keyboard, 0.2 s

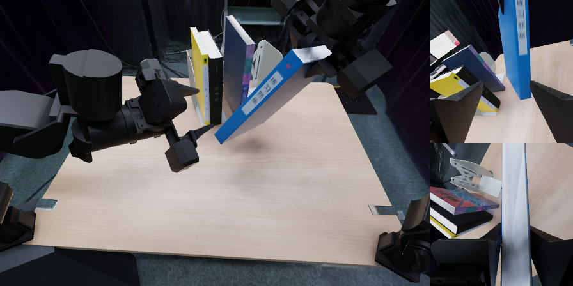R 151 199 339, -7 90 43, 56 39 -73, 24. L -27 270 305, 78 29 56, 40 47 -79, 69. Camera 465, 0 77 64, 100 0 0

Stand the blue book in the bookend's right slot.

R> d13 f5 w10 q11 l6 x15 L> a27 r2 s1 k2 e1 j5 z11
